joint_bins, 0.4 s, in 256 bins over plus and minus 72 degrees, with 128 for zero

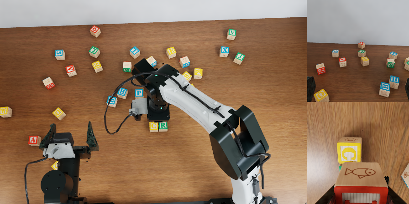R joints 38 118 93 -64 -6 -53, 303 8 90, -6 10 -99, 100 0 -6, 29. L joints 1 0 1 -4 1 -1, 242 252 196, 100 2 -5, 2 -100 2, 101. Camera 24 20 910, 37 -1 -93, -4 -100 -1

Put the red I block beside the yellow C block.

130 126 123 131 128 129 36 128 128 128 128 128 128 255
